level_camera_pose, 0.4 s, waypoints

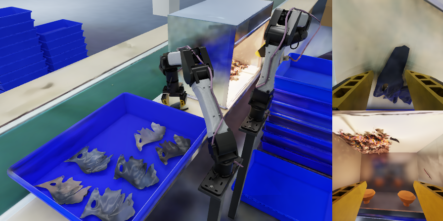R 472 456 1205, -68 55 48, -56 4 -83, 94. L 39 670 1037, 10 99 0, 97 -10 -23, 62. Camera 686, 0 56 83, 100 1 0
R618614551432555548444504417094 L510668509510599500597490477062

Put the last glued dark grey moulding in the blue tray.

L510667509510599500597490477063
